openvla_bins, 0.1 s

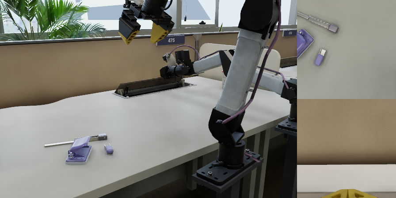R 74 -145 1620, -60 0 80, 79 -18 59, 0. L -21 -167 823, -35 75 56, 72 -16 67, 94. Camera 380, 0 -96 -27

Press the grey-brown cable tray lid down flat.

131 134 128 124 129 125 0 128 128 128 128 128 128 255
